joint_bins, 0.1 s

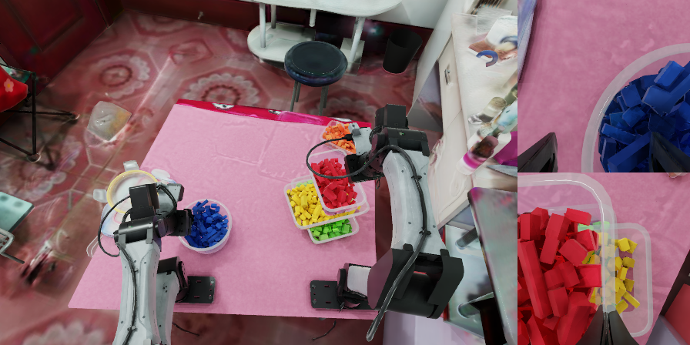R joints -7 73 71 -69 -10 -19, 269 -233 196, 34 13 -93, 25 -97 -4, 2. L joints 15 34 27 -53 14 12, 174 235 89, 52 -11 -85, -4 -99 10, 59. Camera -153 -13 860, 53 4 -85, 4 -100 -2

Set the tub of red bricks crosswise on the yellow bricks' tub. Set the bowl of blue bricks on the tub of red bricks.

128 128 128 128 128 128 0 128 128 128 128 128 128 156
